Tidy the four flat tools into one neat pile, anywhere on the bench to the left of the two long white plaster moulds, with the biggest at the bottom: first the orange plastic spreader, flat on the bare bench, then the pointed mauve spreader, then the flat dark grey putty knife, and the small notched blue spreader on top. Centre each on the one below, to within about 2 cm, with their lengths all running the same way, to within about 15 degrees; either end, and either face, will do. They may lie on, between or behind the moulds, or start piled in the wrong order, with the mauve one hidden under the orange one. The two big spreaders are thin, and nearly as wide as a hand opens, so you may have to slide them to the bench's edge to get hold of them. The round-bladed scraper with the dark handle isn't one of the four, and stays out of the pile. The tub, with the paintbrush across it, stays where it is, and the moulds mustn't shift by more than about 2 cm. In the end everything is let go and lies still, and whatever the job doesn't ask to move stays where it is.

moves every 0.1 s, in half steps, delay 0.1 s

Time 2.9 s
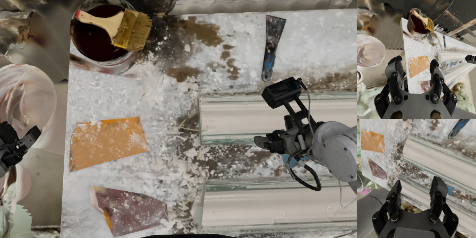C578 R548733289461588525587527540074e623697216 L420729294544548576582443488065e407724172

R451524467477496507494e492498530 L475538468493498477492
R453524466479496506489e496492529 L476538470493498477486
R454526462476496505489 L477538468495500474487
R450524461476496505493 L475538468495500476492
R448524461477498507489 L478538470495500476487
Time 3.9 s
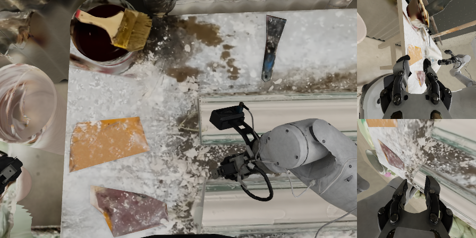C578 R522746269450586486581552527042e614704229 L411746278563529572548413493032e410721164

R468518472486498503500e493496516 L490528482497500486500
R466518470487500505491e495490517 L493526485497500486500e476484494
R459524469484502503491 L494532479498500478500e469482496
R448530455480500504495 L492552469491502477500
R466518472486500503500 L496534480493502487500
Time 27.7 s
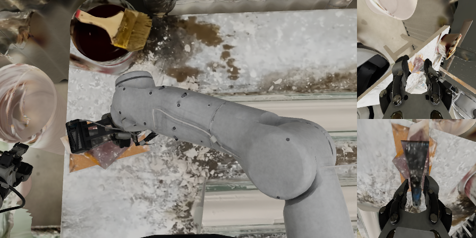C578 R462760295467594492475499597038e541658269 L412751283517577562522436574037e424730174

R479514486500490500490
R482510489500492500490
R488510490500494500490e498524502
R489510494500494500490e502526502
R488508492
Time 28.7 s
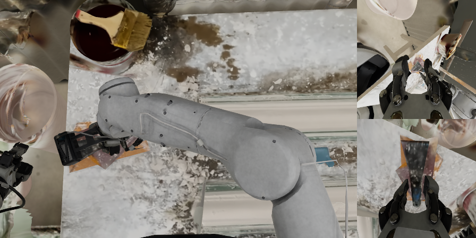C578 R455763291468594489465499594038e537666268 L412751283517577562522436574037e424730174

R499504496
hold
hold
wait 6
R500510502
R502522502
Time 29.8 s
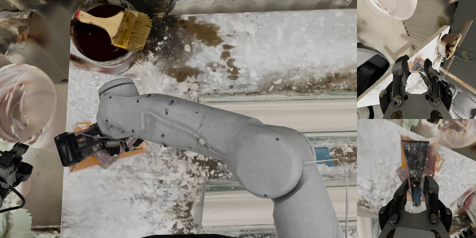C578 R455764291468594488465499593038e538668268 L412751283517577562522436574037e424730174

R502524498
R501520496
R500514498e502524500
R498510500e504524501
R496504499498500500516
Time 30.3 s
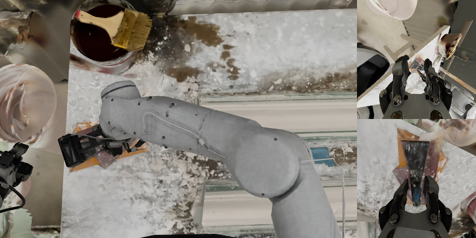C578 R456768291469594489464499593038e538671268 L412751283517577562522436574037e424730174

R498500498500500500516
R498500498500500500512
hold
hold
hold
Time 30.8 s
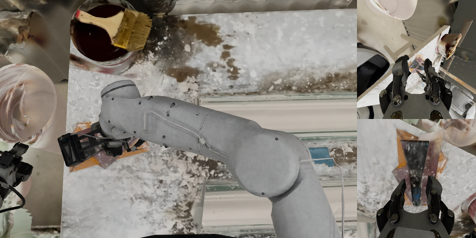C578 R456769291469594488464500593053e539672268 L412751283517577562522436574037e424730174

hold
R500486498
R500472498
R498448502
R501434506
R524452506504502499500e543480510
R549478503504504497500e560492513
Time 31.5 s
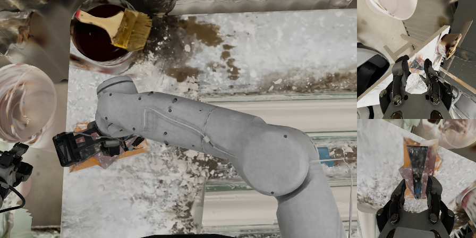C578 R456759291469594488464500593053e542667269 L412751283517577562522436574037e424730174

R564492494499506496500
R570494494501504494500
R573492498503504493500
R577496497503506493500
R577496497503506493500e569492499
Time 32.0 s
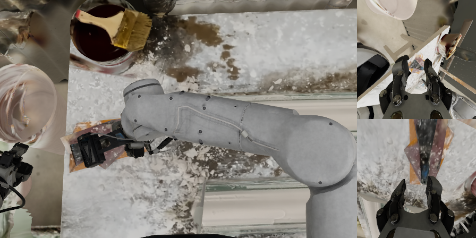C578 R472757289473596491468500595053e557663271 L412751283517577562522436574037e424730174

R577498497503504493500e569498497
R570498494501506496500
R572498492501506496500
R575498498503506493500
R577498497503506493500
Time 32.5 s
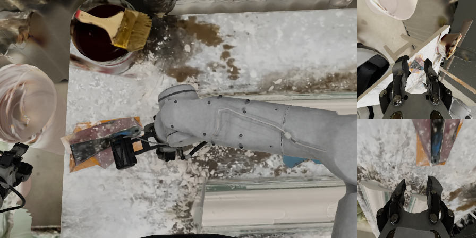C578 R491757288477597493473500596053e572661270 L412751283517577562522436574037e424730174

R577498497503504493500e564498483
R577500495503504493500e564502481
R570500492501506496500
R572500494501506494500
R575498498503506493500
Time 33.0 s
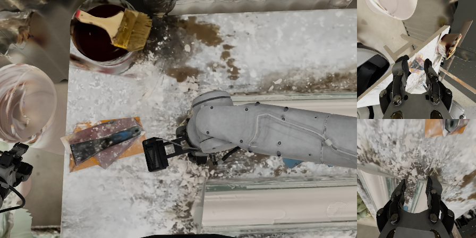C578 R509757286483598496477500597053e587660265 L412751283517577562522436574037e424730174

R575498496503506493500
R577498495501506494500e559506468
R575498496501506494500e559510466
R572498492501506496500
R571500490501506496500
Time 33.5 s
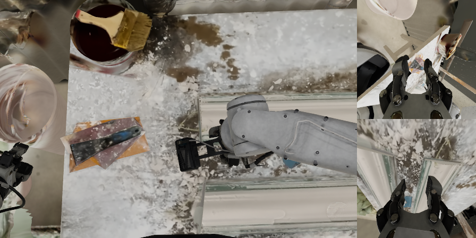C578 R528757285488599498482500598053e600660258 L412751283517577562522436574037e424730174

R574500494501506494500
R575498496501506494500
R575498496501506494500
R572498494501506494500e546514452
R572498494501506494500e545518450
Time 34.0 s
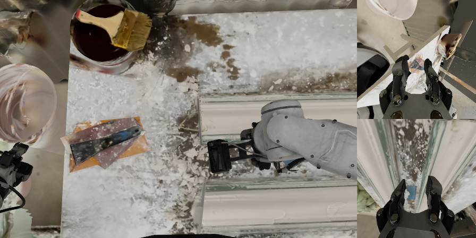C578 R547757284494600499487500599053e612660248 L412751283517577562522436574037e424730174

R570500492501506496500
R570500492501506496500
R572506494501506494500
R572512494501506496500
R566514493499504496500
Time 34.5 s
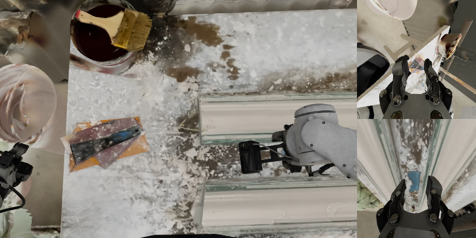C578 R565757282499600500491500600053e621663236 L412751283517577562522436574037e424730174

R542508496
R528514499
R528520499
R529522494
R524518495500504498500
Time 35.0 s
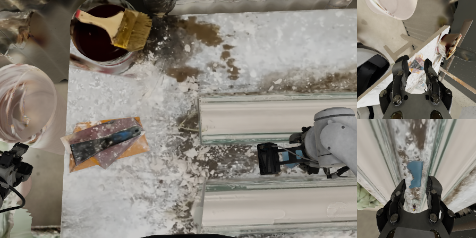C578 R575761281500600500492500600053e624665230 L412751283517577562522436574037e424730174

R518516497
R516514497
R513512495
R513510495
R511510496
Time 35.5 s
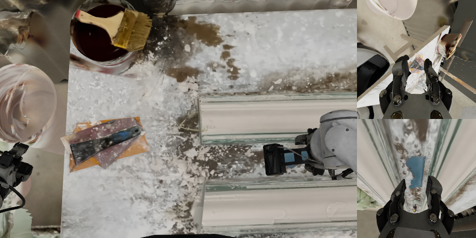C578 R579764281501600501493499600053e625667228 L412751283517577562522436574037e424730174

R512510498
R509508496
R507506496
R504504497
R504502497
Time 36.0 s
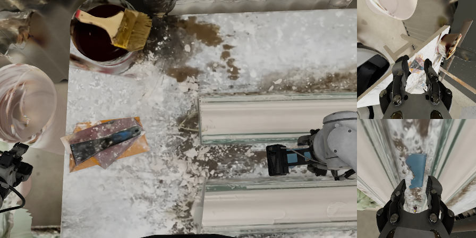C578 R580766281501600501493499600053e626667227 L412751283517577562522436574037e424730174

hold
hold
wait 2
R500506500
R500510500
R502514500
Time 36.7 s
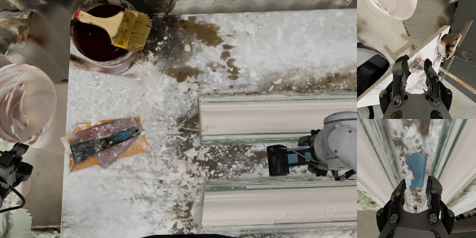C578 R581766281501600500493500600053e626667227 L412751283517577562522436574037e424730174

R502514500
R500514498
R500512498500502502500
R500510498
R502508500
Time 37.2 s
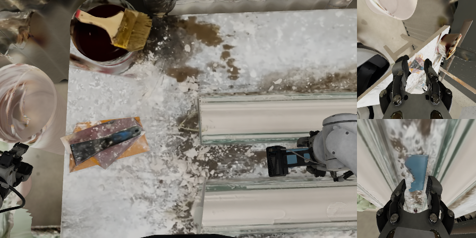C578 R581769281500600501494499600053e625668228 L412751283517577562522436574037e424730174

R500506500
R500506500
R500506500
R500506500
R498506500e496492511
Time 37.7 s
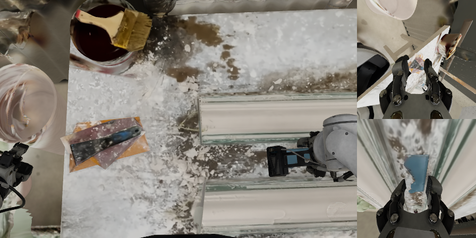C578 R581771281500600501494499600053e625668228 L412751283517577562522436574037e424730174

R498506498e496492511
R500500500
hold
hold
hold
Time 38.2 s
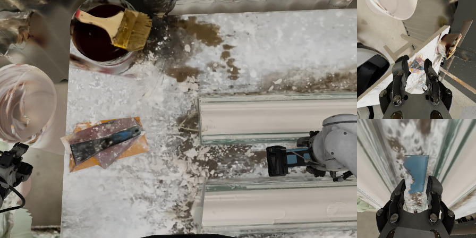C578 R581771281500600501494499600055e625667229 L412751283517577562522436574037e424730174

R500500500500500500480
R500500500500500500480
R500498500500500500487
R498498500500500500491
R498498500500500500491
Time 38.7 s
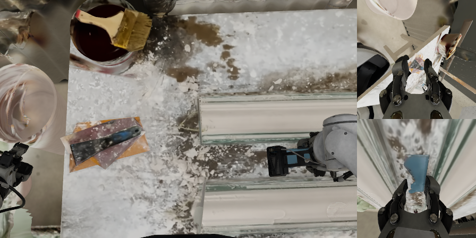C578 R581771281500600501494499600044e625667229 L412751283517577562522436574037e424730174

R498498500500500500491
R498488500
R498478500
R490458502
R482440503
R485458507
